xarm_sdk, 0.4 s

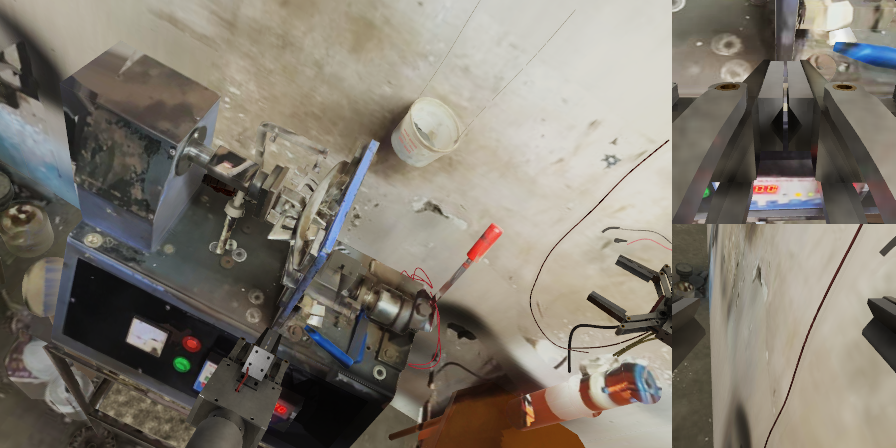R 250 -475 133, 92 0 -38, 14 -94 32, 82. L 511 73 51, 32 -69 -64, -89 -45 4, 2. Camera 421 314 745, 22 -54 -81, -61 -72 31
right.set_servo_cartesian([250.2, -474.6, 133.3, 139.9, -60.0, 44.4])
right.set_gripper_position(841)
left.set_servo_cartesian([510.6, 72.6, 51.4, 176.9, -49.8, -61.0])
left.set_gripper_position(20)

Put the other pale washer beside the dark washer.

right.set_servo_cartesian([250.5, -474.4, 133.3, 139.8, -60.1, 44.5])
left.set_servo_cartesian([445.0, 20.2, 63.4, 178.7, -49.5, -71.8])
left.set_gripper_position(0)
